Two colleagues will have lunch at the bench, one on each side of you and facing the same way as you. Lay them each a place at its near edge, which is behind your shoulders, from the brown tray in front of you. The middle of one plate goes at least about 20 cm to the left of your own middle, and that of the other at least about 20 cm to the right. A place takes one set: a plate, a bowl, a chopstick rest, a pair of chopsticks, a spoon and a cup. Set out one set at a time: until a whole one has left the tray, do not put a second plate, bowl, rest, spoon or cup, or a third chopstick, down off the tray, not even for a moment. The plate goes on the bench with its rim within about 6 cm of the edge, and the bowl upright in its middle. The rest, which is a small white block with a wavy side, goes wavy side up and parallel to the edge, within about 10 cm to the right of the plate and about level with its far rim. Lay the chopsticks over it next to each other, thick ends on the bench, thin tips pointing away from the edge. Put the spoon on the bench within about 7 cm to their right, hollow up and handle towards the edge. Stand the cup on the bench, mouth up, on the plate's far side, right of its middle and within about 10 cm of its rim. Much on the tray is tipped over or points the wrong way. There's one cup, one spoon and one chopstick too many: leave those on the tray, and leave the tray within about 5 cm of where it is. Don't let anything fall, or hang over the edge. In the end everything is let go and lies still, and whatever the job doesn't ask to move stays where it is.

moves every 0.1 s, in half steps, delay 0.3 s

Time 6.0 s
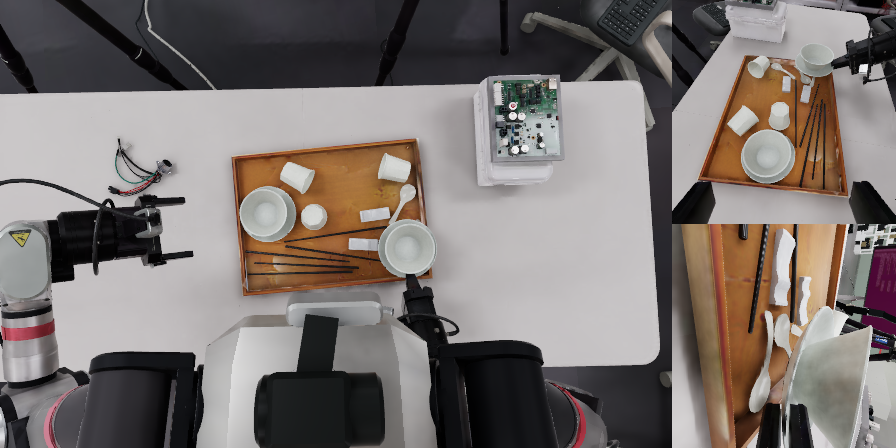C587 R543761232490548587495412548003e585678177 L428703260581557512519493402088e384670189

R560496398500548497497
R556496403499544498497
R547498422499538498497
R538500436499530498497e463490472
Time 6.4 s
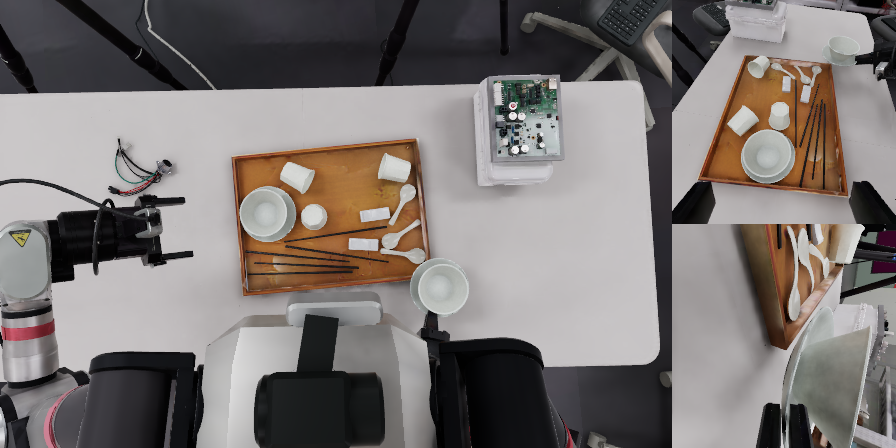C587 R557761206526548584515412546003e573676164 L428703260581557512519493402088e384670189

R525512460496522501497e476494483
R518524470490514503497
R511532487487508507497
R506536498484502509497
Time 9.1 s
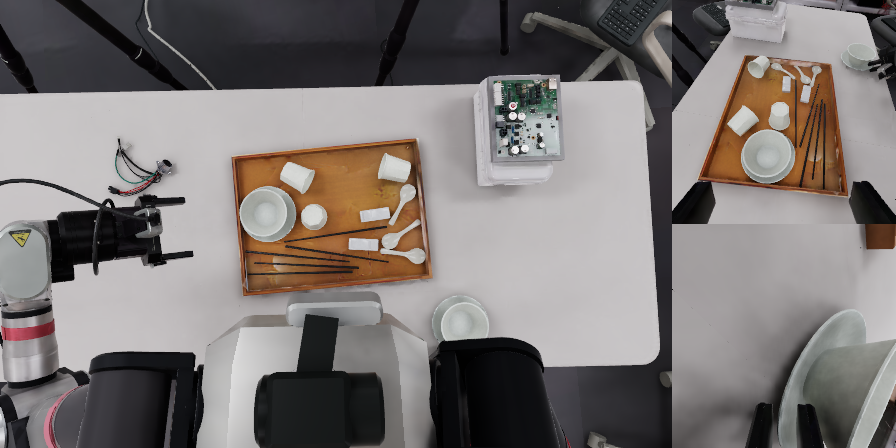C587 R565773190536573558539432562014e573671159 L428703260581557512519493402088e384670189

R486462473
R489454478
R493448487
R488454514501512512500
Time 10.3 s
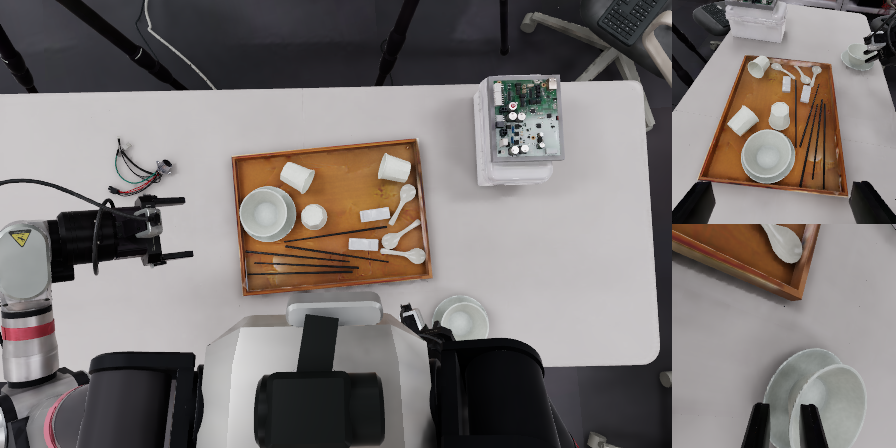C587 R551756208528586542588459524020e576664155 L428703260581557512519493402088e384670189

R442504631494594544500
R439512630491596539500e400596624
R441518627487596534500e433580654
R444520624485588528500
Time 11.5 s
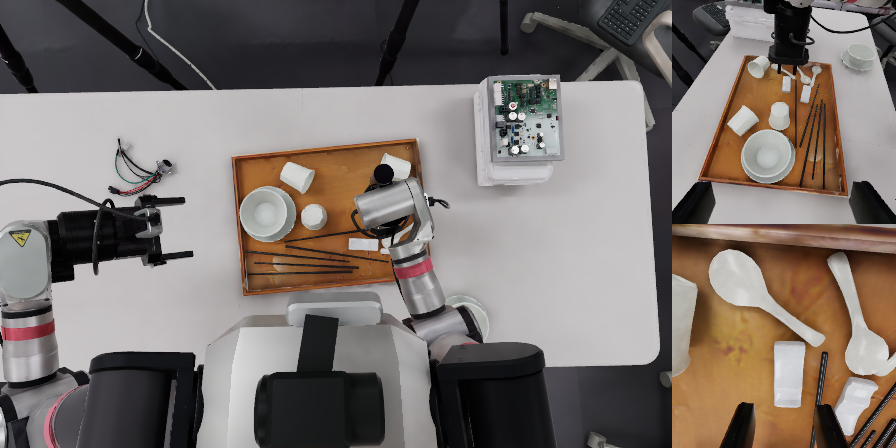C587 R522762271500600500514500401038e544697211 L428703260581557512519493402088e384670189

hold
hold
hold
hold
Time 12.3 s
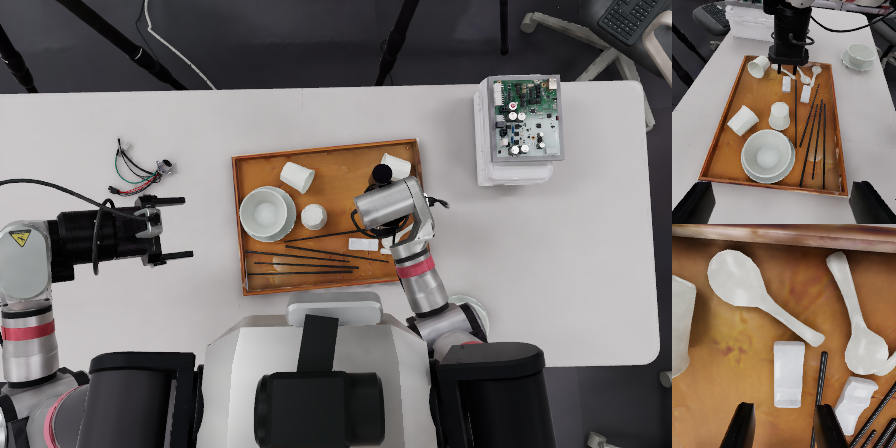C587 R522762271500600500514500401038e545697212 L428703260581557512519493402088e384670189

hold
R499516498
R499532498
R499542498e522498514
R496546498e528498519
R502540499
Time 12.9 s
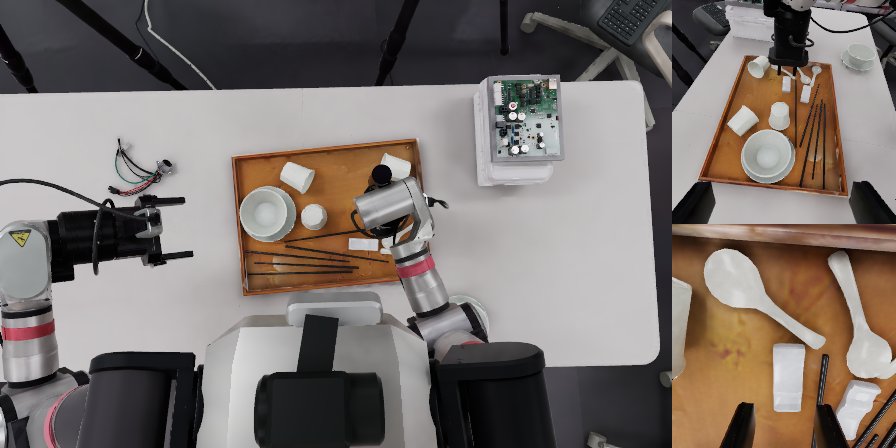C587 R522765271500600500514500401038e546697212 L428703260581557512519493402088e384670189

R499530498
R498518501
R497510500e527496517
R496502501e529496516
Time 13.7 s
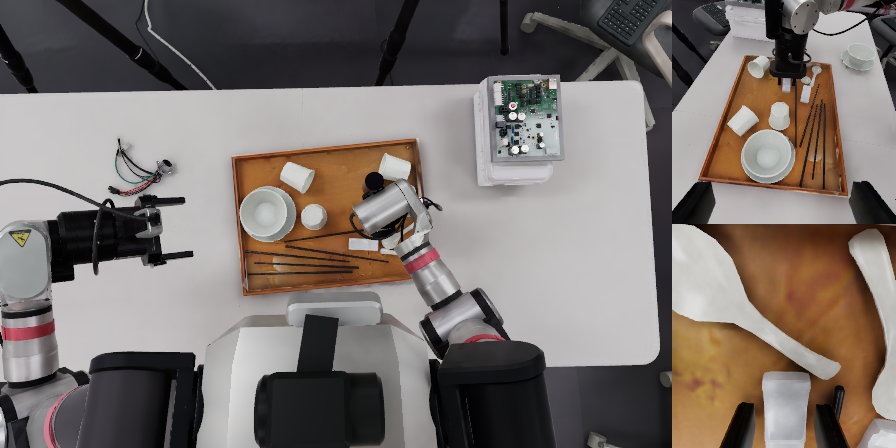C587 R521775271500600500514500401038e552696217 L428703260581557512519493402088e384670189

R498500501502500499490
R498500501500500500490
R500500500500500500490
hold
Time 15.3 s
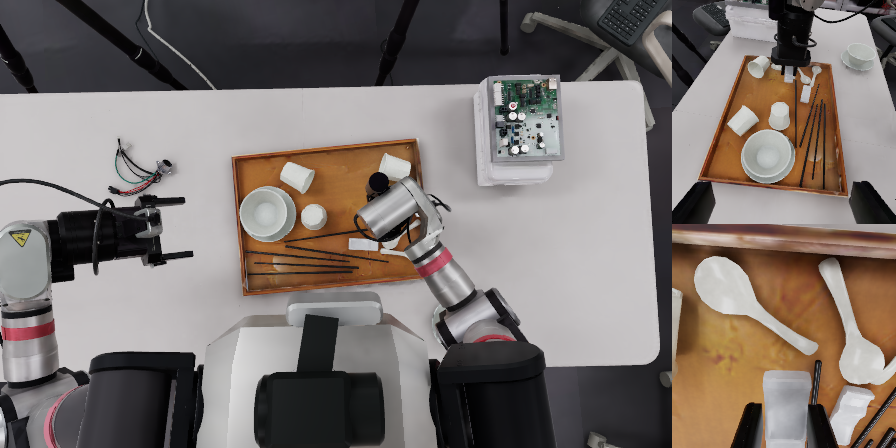C587 R526762268501600501514501401028e563694213 L428703260581557512519493402088e384670189

R622492429500504500490
R625496427500506500490
R624498426499506498490e577430422
R624502426499506498490e569424428
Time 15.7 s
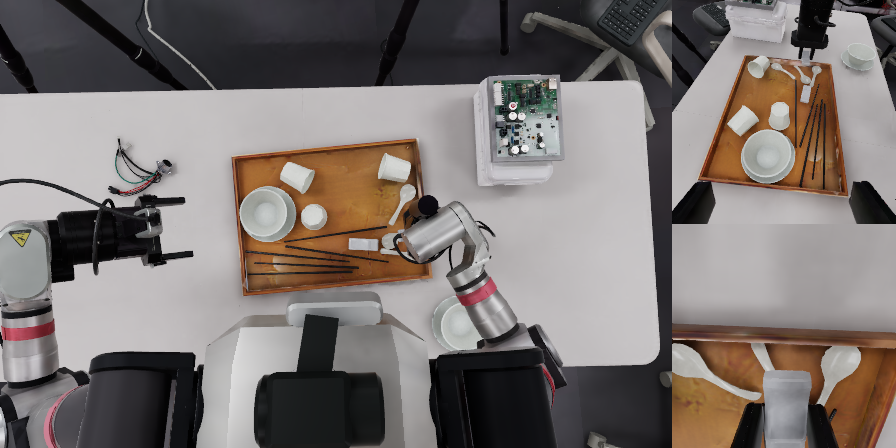C587 R546760256500600500511500401028e577690200 L428703260581557512519493402088e384670189

R625504427
R627508426499506498490
R628512425499506498490
R613516431499506498490
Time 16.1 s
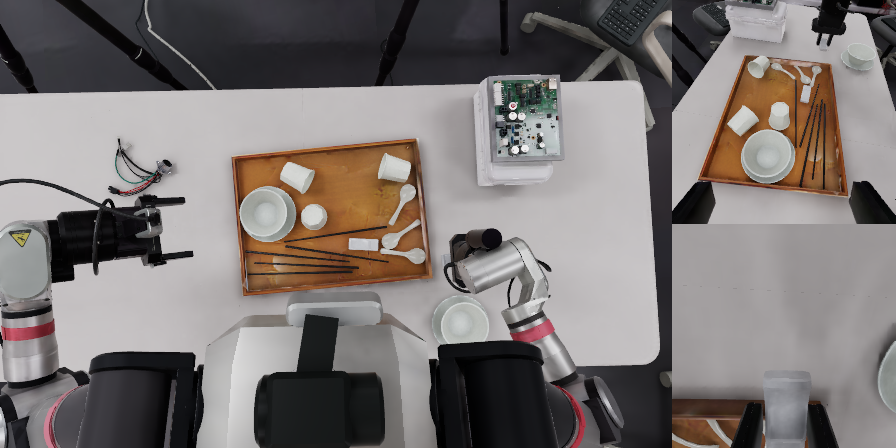C587 R571760241499600501507501400028e591676184 L428703260581557512519493402088e384670189

R600520440498506497490
R567530459
R542536477
R516540491
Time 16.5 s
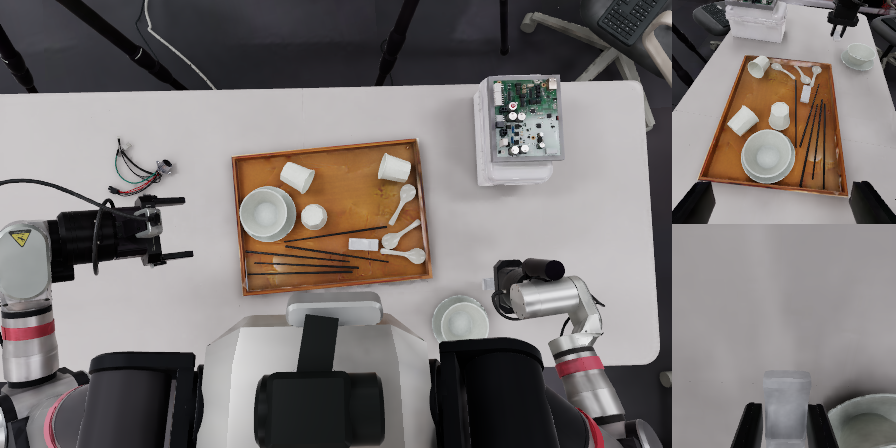C587 R596763227500600501504501400028e597664175 L428703260581557512519493402088e384670189

R503540498
R498532501
R500524503
R500514503
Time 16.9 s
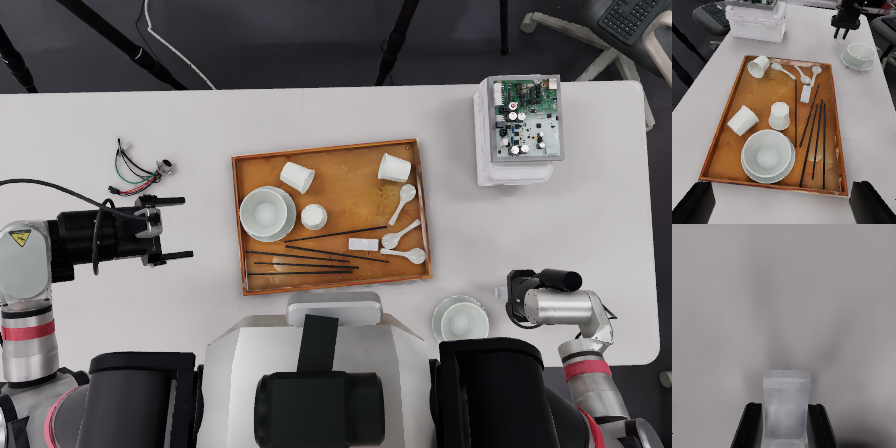C587 R604771222501600500503500400028e597664175 L428703260581557512519493402088e384670189

R498506501
hold
hold
hold
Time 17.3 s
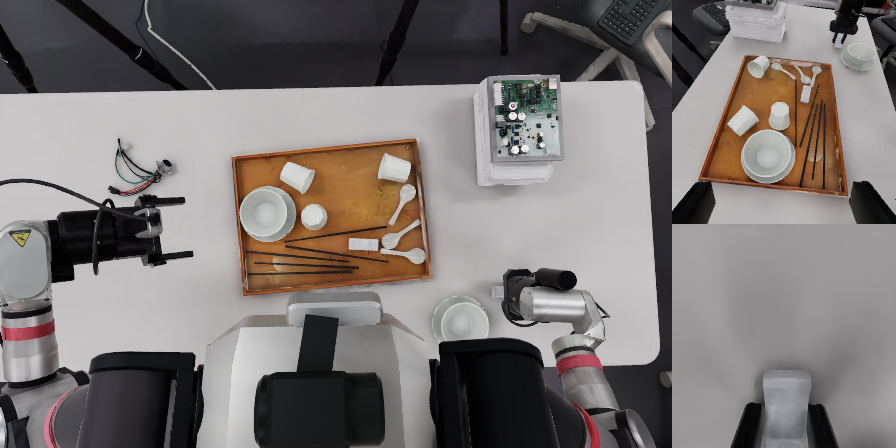C587 R603775222500600500503500400028e596667177 L428703260581557512519493402088e384670189

hold
R501500502500500500515
R501500502500500500515
R500500500500500500511
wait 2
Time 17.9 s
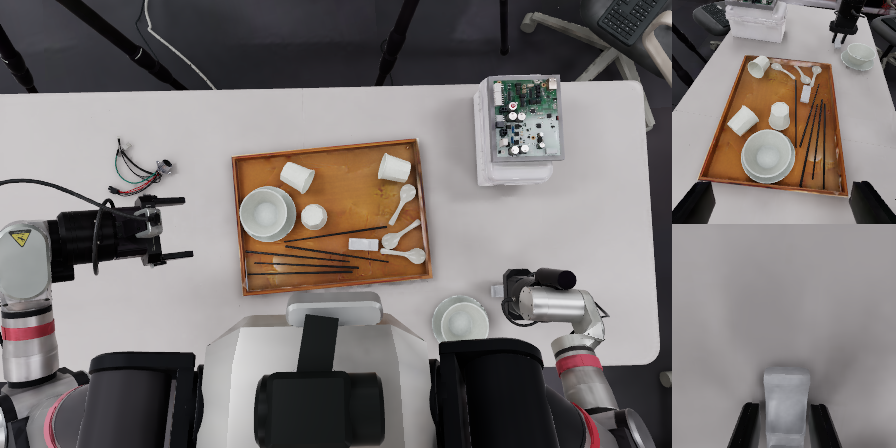C587 R603775222501600500503500400035e596668177 L428703260581557512519493402088e384670189

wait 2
R500488500
R500478500
R498456501500496500500
R494440502498492501500
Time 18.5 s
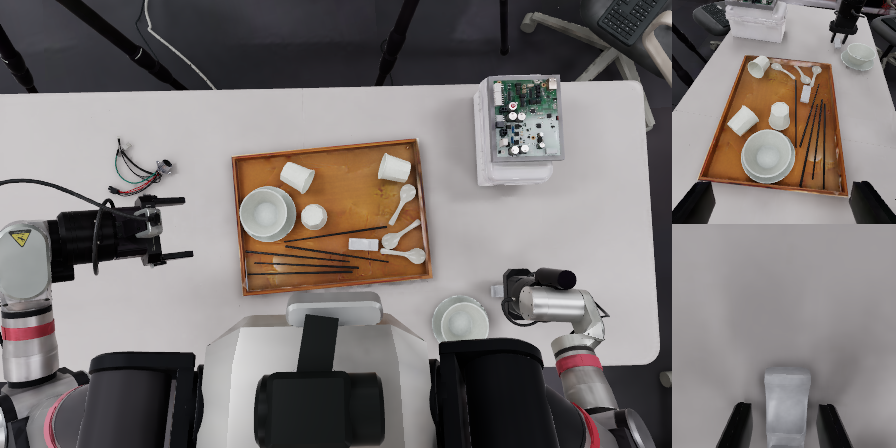C587 R603775222500600500503500400042e596667177 L428703260581557512519493402088e384670189

R469448512500470503500
R445460523500448503500
R412470532501420504500
R389476541502400506500
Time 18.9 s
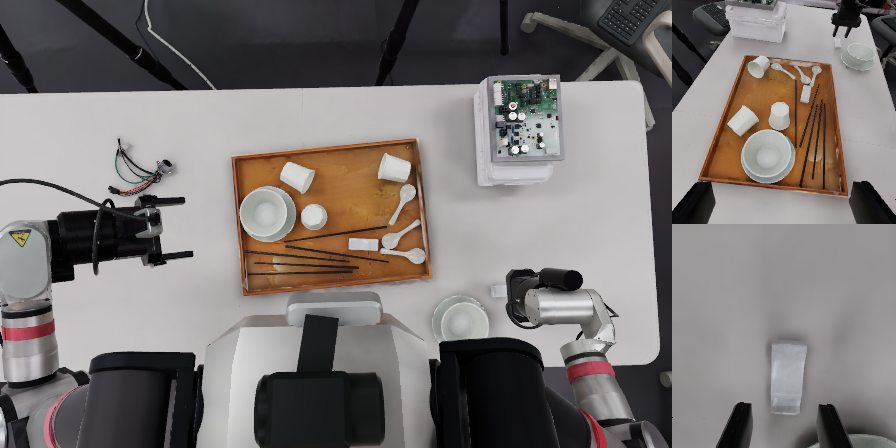C587 R601766223500600500509500400042e599662175 L428703260581557512519493402088e384670189

R377480544503392508489
R378482546505390506489
R376486547507388507479
R375490548507388507484e495540602
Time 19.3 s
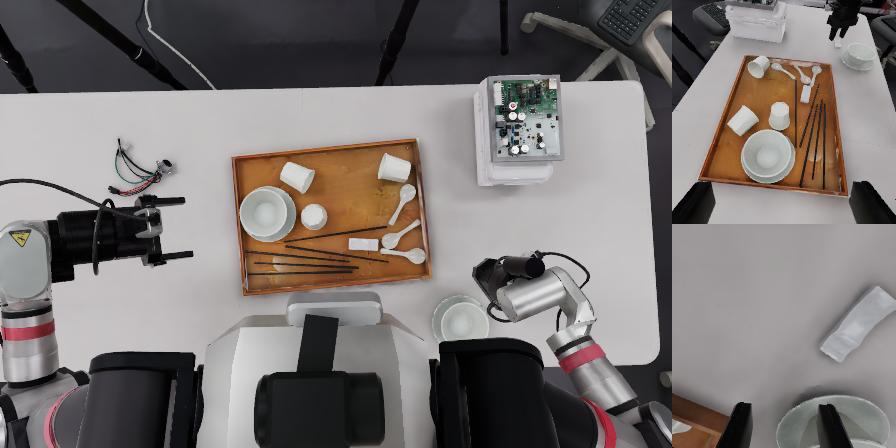C587 R581760230496600499566502425040e603660183 L428703260581557512519493402088e384670189

R376494547507390507492e481546607
R379498548510390507500
R376504547511392509500
R376506547513392508500
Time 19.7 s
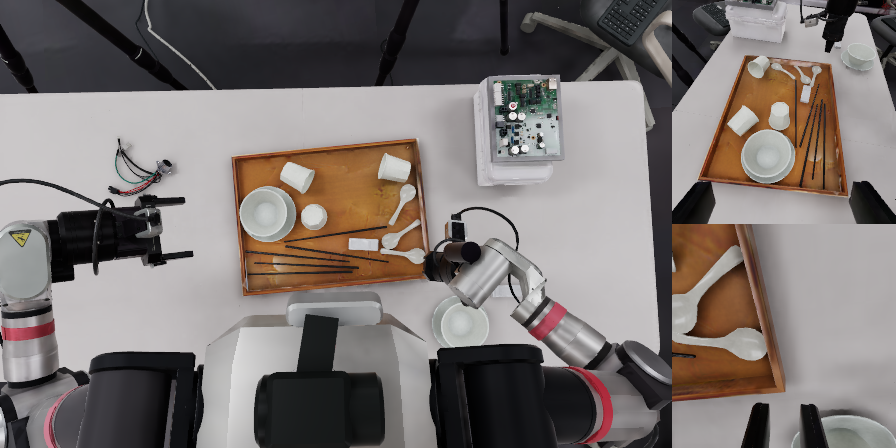C587 R552757240492600498599508511017e601669204 L428703260581557512519493402088e384670189

R375510548513392508500
R375514546513392508500
R386516543515400507500
R393518540515408507500
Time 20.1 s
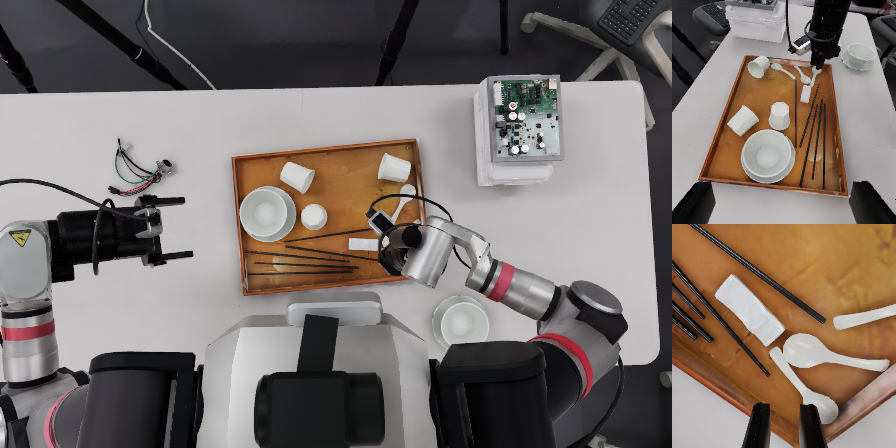C587 R529758249487599498566510574017e591678222 L428703260581557512519493402088e384670189

R422526529511434505500
R444532521507456503500
R471540508503478500500
R486542501
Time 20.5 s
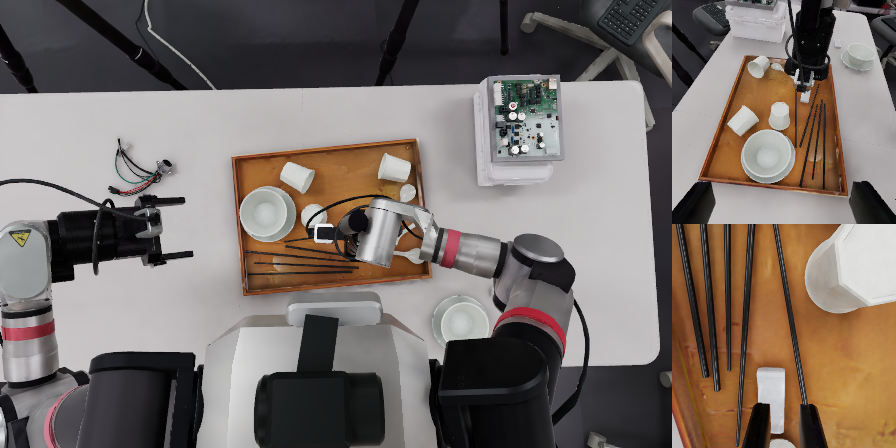C587 R506762257483599498500502600017e575682239 L428703260581557512519493402088e384670189

R499532498
R499516498
R498506501
hold
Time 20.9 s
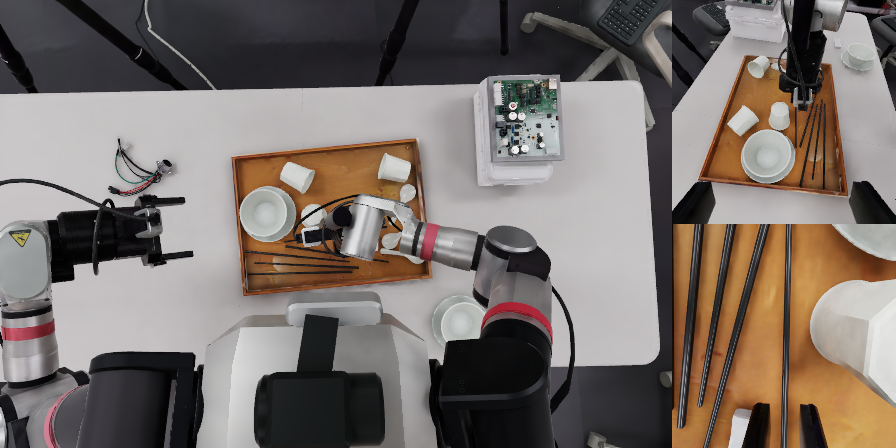C587 R500770259483598498485500599017e567684242 L428703260581557512519493402088e384670189

hold
hold
hold
R499506498
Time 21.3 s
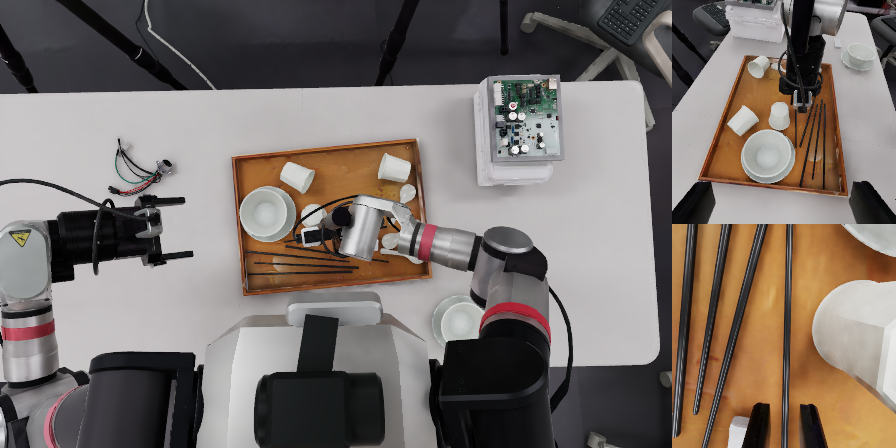C587 R500771259483598497486500599017e566684242 L428703260581557512519493402088e384670189

R497512500
R497514500
R497514500500502503500
R499510498
R499506498
hold
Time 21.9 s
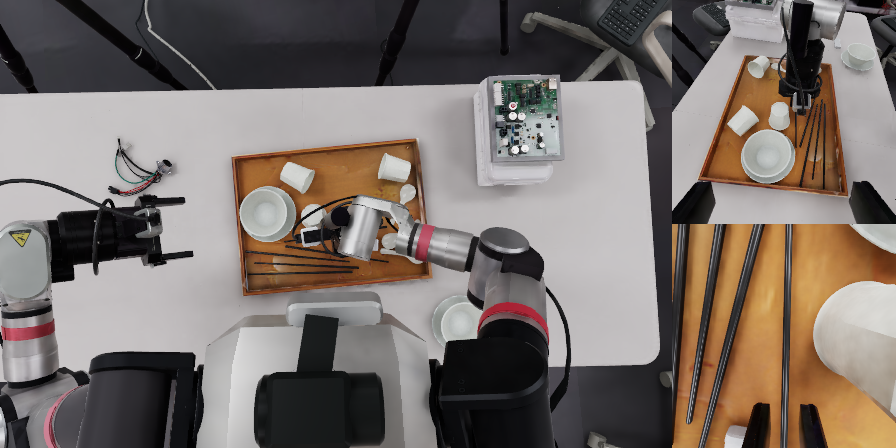C587 R499774259482598498486500599017e565685241 L428703260581557512519493402088e384670189

hold
R500500500500500500483
R500500500500500500483
R500500500500500500495
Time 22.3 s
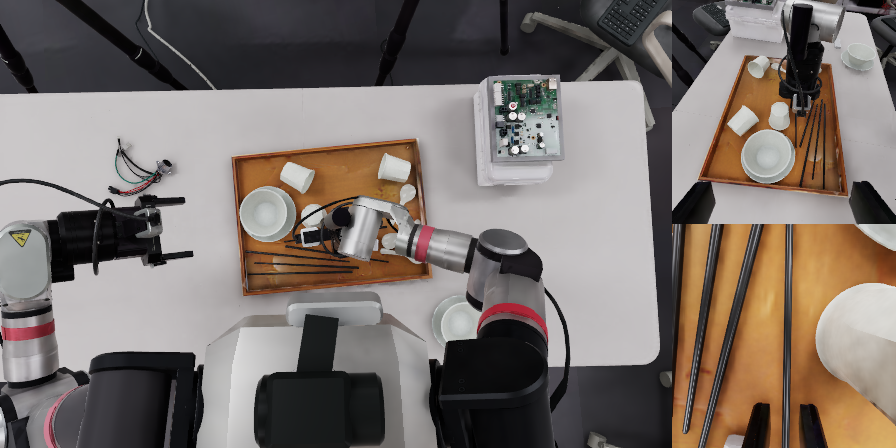C587 R499775259482598497486500599017e564685241 L428703260581557512519493402088e384670189

hold
hold
hold
hold
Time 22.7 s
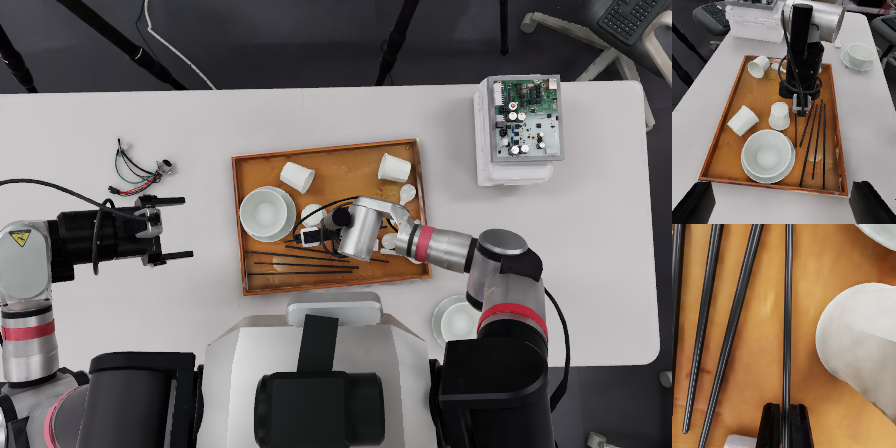C587 R499775259482598497486500599004e565685241 L428703260581557512519493402088e384670189

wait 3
R500490500
R500480500
R504458502
R507442503500502500497
R529444492500514497497
R552452480500524497497
R589468463499536496497
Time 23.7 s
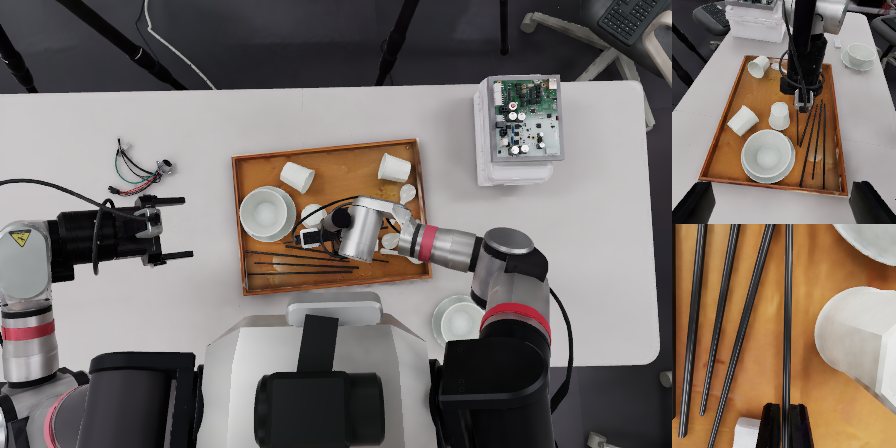C587 R499769258482598497486500599004e568684241 L428703260581557512519493402088e384670189

R612478454499546496497
R627486443498552494497
R628484442499554496497
R630486441500554497497
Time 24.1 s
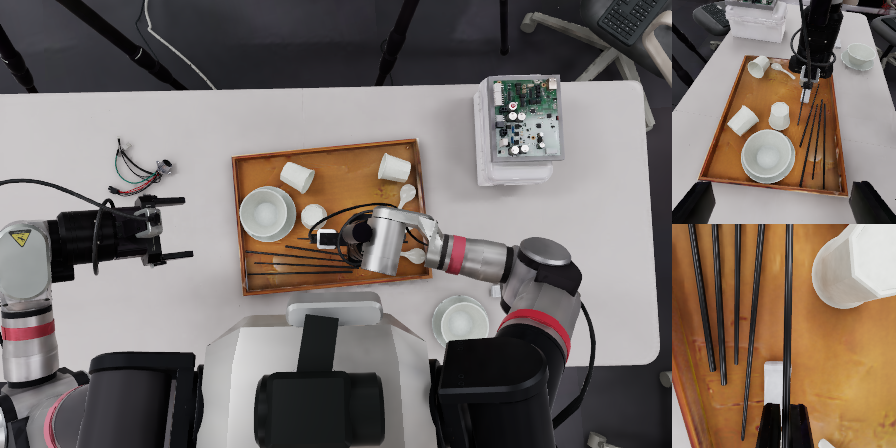C587 R512760253484599501508500600004e581680235 L428703260581557512519493402088e384670189

R631488442500554497497
R632490440500556497497
R633492441502556499497
R632494440502554499497
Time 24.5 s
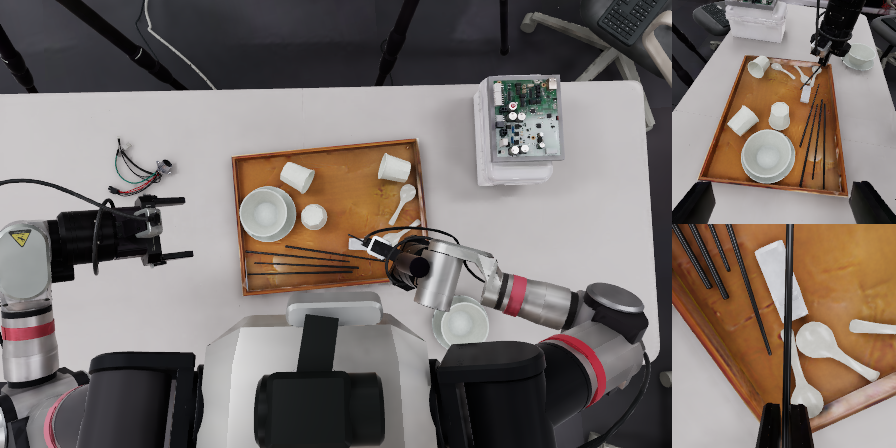C587 R543757240488599508552500585004e603666215 L428703260581557512519493402088e384670189

R633496441502554499497
R634500440503554500497
R636500439504554499497
R633504438503552500497
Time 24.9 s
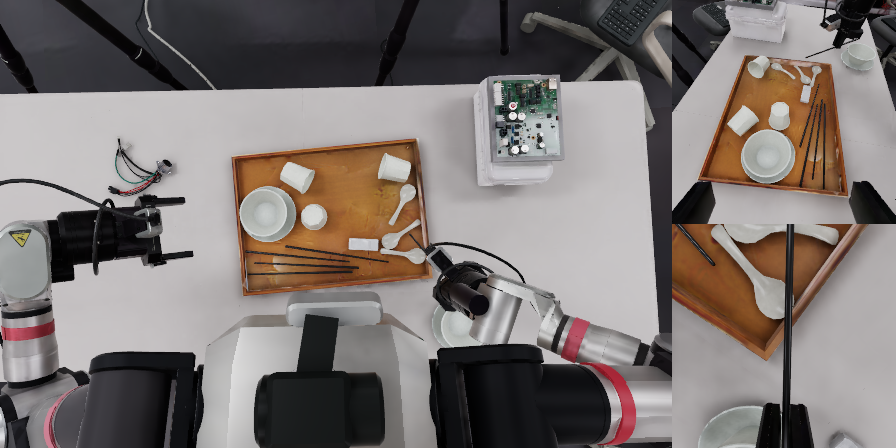C587 R566756230492599513580499560004e612649202 L428703260581557512519493402088e384670189

R630506441504552502497
R607518453504542502497
R581530462504534502497
R546542482503520500497
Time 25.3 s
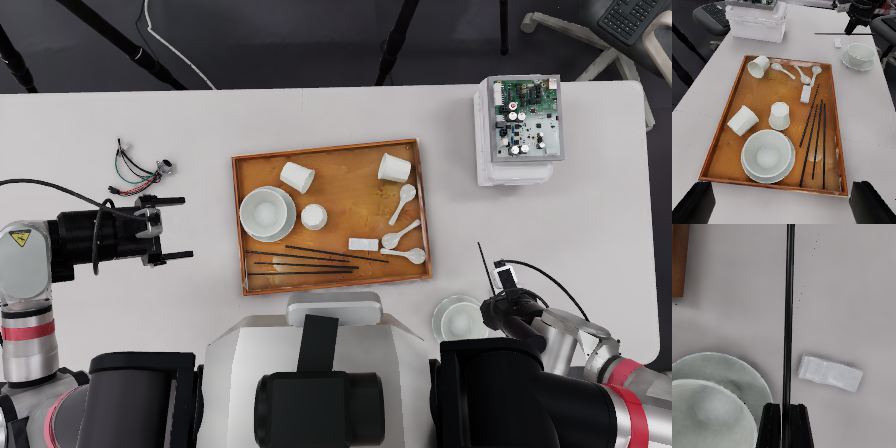C587 R597756216497598520598499519004e613636190 L428703260581557512519493402088e384670189

R522550489500510500497
R504550502
R501546502
R498534504
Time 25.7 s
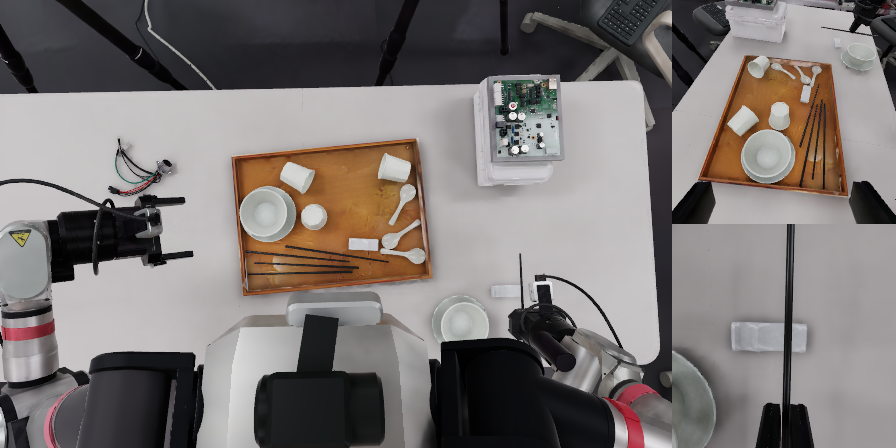C587 R608763211500598522600500503004e611639183 L428703260581557512519493402088e384670189

R500524503
R500514503
R498508501
hold
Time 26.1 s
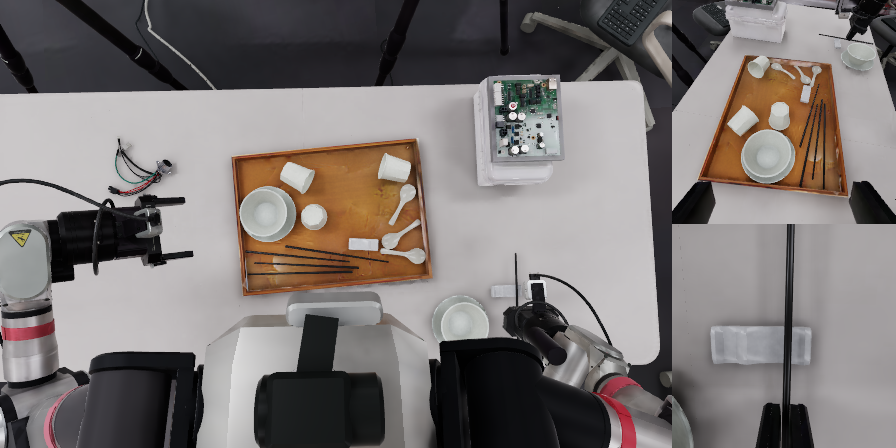C587 R609772211500598522600500502004e609647183 L428703260581557512519493402088e384670189

hold
hold
hold
hold
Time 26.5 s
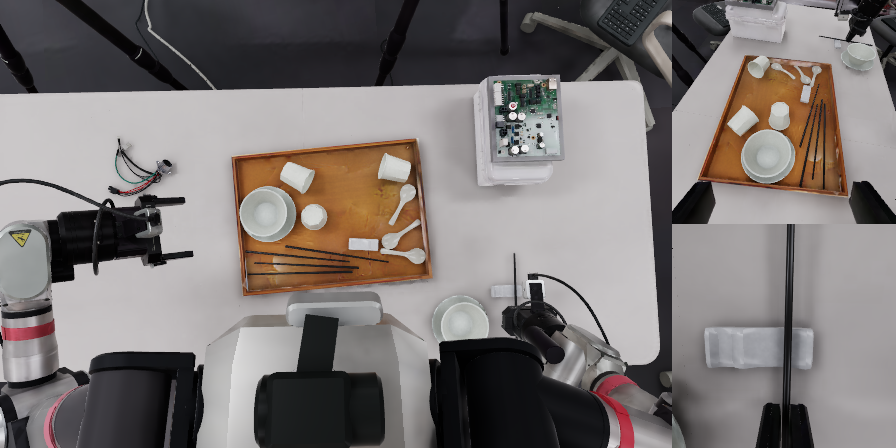C587 R608773211499598522600500502004e609649184 L428703260581557512519493402088e384670189

hold
hold
R500500500500500500515
R500500500500500500515
R500500500500500500511
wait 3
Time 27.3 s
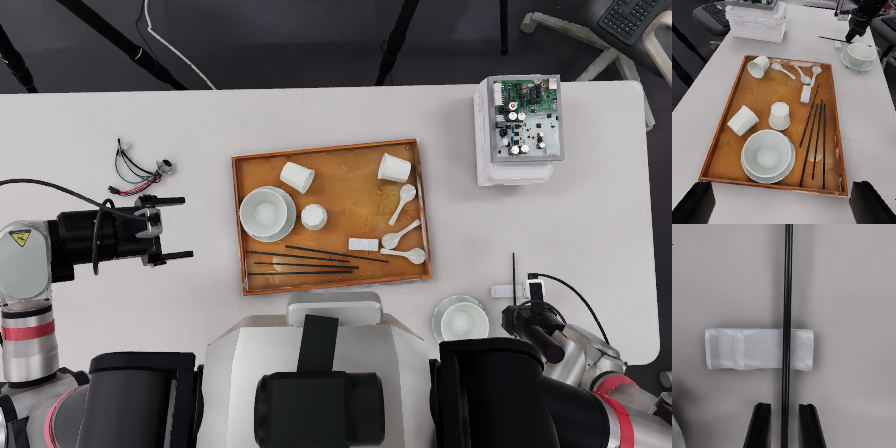C587 R608773211499598522600500502016e609649184 L428703260581557512519493402088e384670189

hold
R500488500
R500478500
R498456501
R494440502500502500500
